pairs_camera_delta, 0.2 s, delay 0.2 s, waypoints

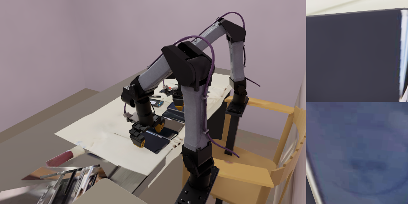R 154 20 1188, 3 97 24, 48 -22 85, 88. L -14 142 963, 14 80 58, 66 -51 55, 92. Camera 600, 0 -88 -47

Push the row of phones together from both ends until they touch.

R: position x=-13 y=+5 z=-11 rotation rx=+0.0 ry=-1.1 rz=+3.1 grip=-1 | L: position x=+9 y=-9 z=+7 rotation rx=+0.9 ry=-0.5 rz=-2.2 grip=+1
